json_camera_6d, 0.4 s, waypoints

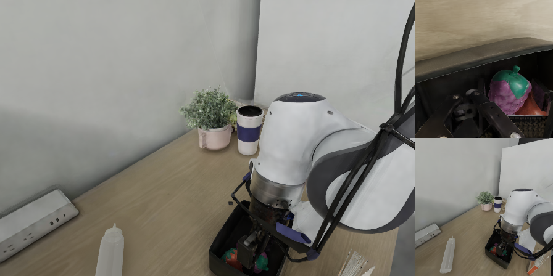R 102 253 481, -9 92 39, -69 23 -69, 61. Camera 507, -3 -84 -53
{"arm": {"position": [0.102, 0.253, 0.481], "rotation": [0.719, 0.334, -0.610, -0.689, 0.226, -0.689], "gripper": 0.061}}

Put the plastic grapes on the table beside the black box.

{"arm": {"position": [0.101, 0.253, 0.479], "rotation": [0.737, 0.337, -0.586, -0.668, 0.233, -0.707], "gripper": 0.061}}
